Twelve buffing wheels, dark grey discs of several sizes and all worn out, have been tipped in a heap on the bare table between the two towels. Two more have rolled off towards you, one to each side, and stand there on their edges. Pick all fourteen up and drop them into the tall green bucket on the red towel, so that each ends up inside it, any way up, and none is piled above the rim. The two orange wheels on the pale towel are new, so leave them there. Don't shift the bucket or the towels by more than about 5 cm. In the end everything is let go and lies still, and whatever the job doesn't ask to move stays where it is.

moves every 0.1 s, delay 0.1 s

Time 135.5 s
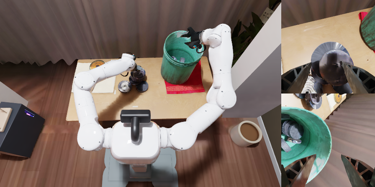C561 R562693454451565558441426532049e595686346 L486766453516587546596497473058e423686369

L508502507500496500500
L507502506500497500500
L506502508500497500500
L508502506500497499500e510509502
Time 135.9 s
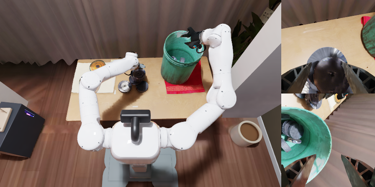C561 R562693454451565558441426532049e595686346 L489767456513587547597498478058e429688370

L506502505e508509502
L506503505500498500500
L505502505
L506502504500498499500
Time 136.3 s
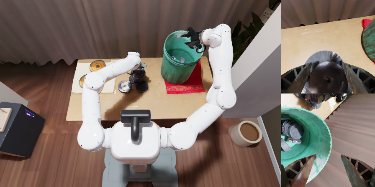C561 R562693454451565558441426532049e595686346 L491768459512587548598498481058e433691371

L504502503
L502501502
hold
hold
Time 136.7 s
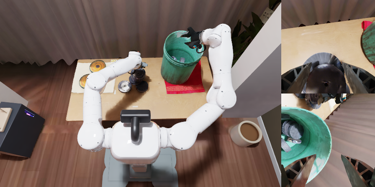C561 R562693454451565558441426532049e595686346 L492768460512587548598497482058e435691371

hold
hold
R490503493501501501489 L501510504502500502500
R480505486502502503489 L502520508504500504500
R478510482502502504493 L502527508503500504500
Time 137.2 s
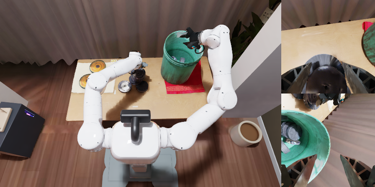C561 R559693452450563559443425532043e597687344 L493770461510586550598499482058e437693371

R480513482502503503500 L502526508502500503500
R480515483502503503500 L500521508
R478516483502502503500 L500518506
R480519485502502503500 L498510503
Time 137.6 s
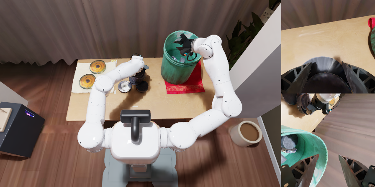C561 R549697446449558564449420531039e602692336 L494779464508585552598502482058e443699371

R480520485502502503500 L499504500
R481522486501503503500 L499500497
R481524487501503503500 L498500493
R481526488502502504500 L497499491
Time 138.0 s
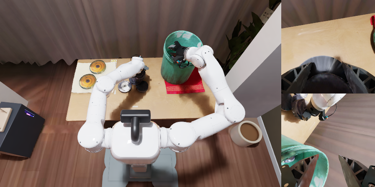C561 R540703440448553567454416530039e606695330 L493781464507585552598503482058e443700371

R482527488501502504500 L497498490
R484529489501503503500 L497499486
R484528490502502503500 L497499483
R484530490501502503500 L499494492e489500499
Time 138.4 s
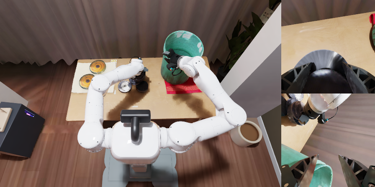C561 R532712437448547571461413528039e607698325 L492780459507585553598503482058e438698371

R485530491501503503500 L501488502e499501500
R485531491501502504500 L501477507
R486532491501502504500 L500468507
R488532492501502503500 L495466500501502500500
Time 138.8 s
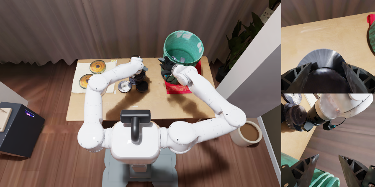C561 R526723434447541574467410527039e608700323 L492775459507585551598503482058e434696371

R487532491501502504500 L488471491500504500500
R487532492502502504500e498516499 L481480484499508500500
R485533491501501504500e497518500 L479485481500511500500
R485533491501502505500 L475491478499511501500e458494488
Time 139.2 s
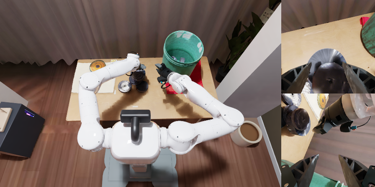C561 R521734432448535578473407524039e607705323 L488765454512586550596502473058e425690369

R486532492502502504500 L476493477499511501500e461497486
R486534491501501504500 L478494477499511499500
R487533492501501504500 L477495477498512500500
R488533492501502504500 L475495478499511500500
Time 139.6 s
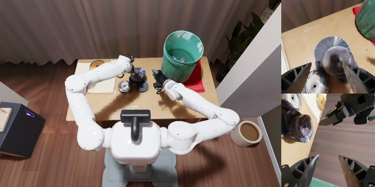C561 R515746429448529580479404521039e606711324 L479762445520587546590502456058e409687364

R487533492501502504500 L475496478499511500500
R487533492502502504500 L475497477499511501500
R487532492502502504500 L476496477499511500500
R487533492501501504500 L477496476499511500500
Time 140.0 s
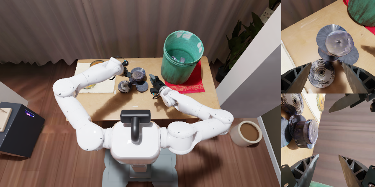C561 R510759427449522583487402517039e602719326 L468761434529588539579501439058e396685355

R487532492501501504500 L475496478499510500500e479487478
R492521495 L485497487499506500500e490486487
R492519495501501502500 L485496490500505501500
R492517498503502503500 L487496486500508500500
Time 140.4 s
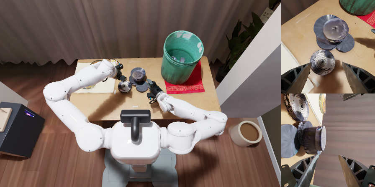C561 R506767425449518584491402516039e599725327 L462760427532588534572500431058e390682349

R491521495501501503500 L485498486500506500500
R494512496 L491498493
R495509499 L494498494500502500500e498490494
R495507501 L493498492e498488494
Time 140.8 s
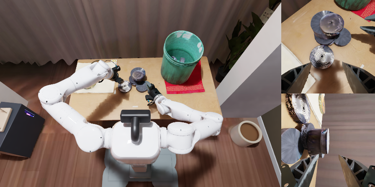C561 R504772424450515585494401514039e596730328 L458759423535588531567500426058e386681345

R495508501500501501500e494510499 L492497493500502501500
R496506501e494510498 L494497494
R496506500 L494498496
R496506500 L494499495500501500500
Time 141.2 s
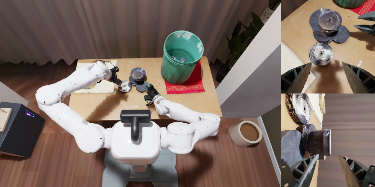C561 R502775425450515586495401514039e593733328 L455759420535588530565500424058e385678342

R496506501 L495499494
R497504501501500500500 L495499495e499492495
R498502499 L497499497e501492498
R499502498
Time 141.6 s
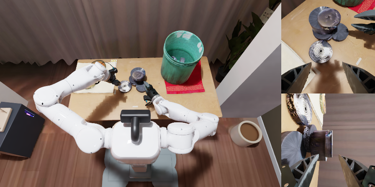C561 R501777426451514586496401514039e592735329 L453759418535589530565500424058e384677340

hold
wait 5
R494501508502499502500
R488502516504497503500
R491501512503498502500
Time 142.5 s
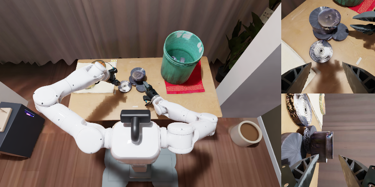C561 R499778427449512585497401512039e590736329 L453758418536588530565500424058e384676340

R492498512503499501500
R491499512503498501500
R491499513502498502500
R494499509
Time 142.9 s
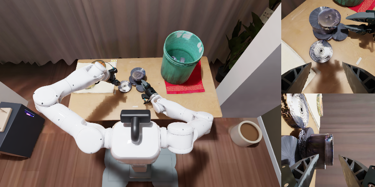C561 R495778432446507584499400508039e586738333 L453758418536588530565500424058e384676340

R495498508
R496498508
R496499508
R496499507
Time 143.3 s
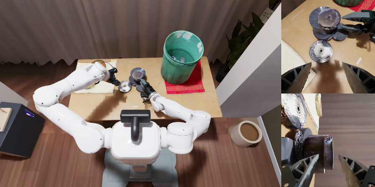C561 R493778435446507584499400507039e583739335 L453758418536588530565500424058e384676340

R496499507
R497499506500500500460
R498499505500500500460
R498499503500500500475
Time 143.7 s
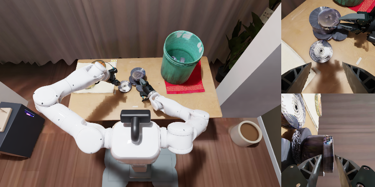C561 R492778437446507584499400507022e582740336 L453758418536588530565500424058e384676340

R499499502500500500480
R500499501500500500480
R500499501500500500480
hold
R502487502
R504475502
